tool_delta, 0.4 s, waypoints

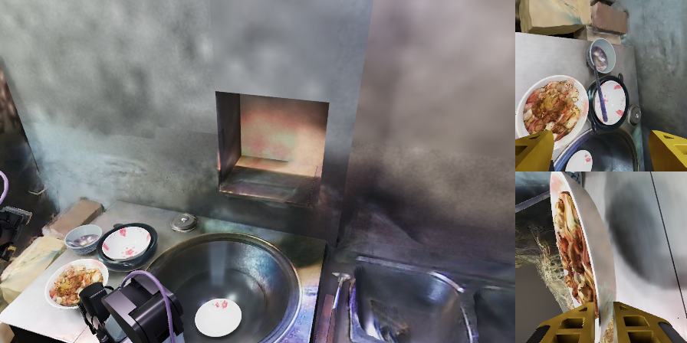R -482 860 685, -63 40 66, 27 92 -29, 8. L -598 600 685, -16 66 73, 31 -67 68, 63. Camera 943, 0 52 85, 100 0 0

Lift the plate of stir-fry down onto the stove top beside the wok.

R490539516494495499492 L494507498498494505501
